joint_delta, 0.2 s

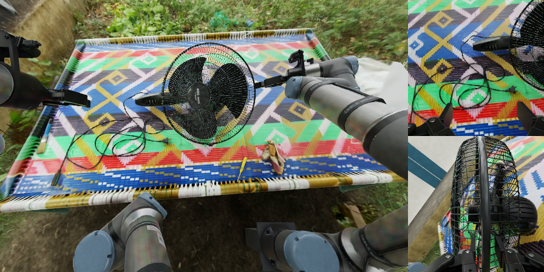R joints -94 -110 -100 -57 159 -37, 597 -232 271, 8 93 -36, 61 -34 -72, 30. L joints -45 -53 -111 -85 71 42, 375 366 412, 48 0 -88, -1 -100 -1, 88. Camera 87 -5 754, 48 0 -88, 0 -100 0

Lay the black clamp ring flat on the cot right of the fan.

R503499496513500510500
